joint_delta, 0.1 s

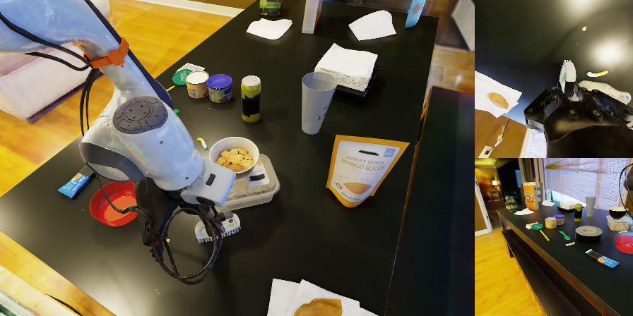R joints -26 28 -5 -139 52 181 -39, 378 -323 50, 15 -14 -98, 68 73 0, 35. Camera 120 -524 613, 59 32 -74, 42 -90 -5

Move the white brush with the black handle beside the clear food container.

R613420375447440450561501
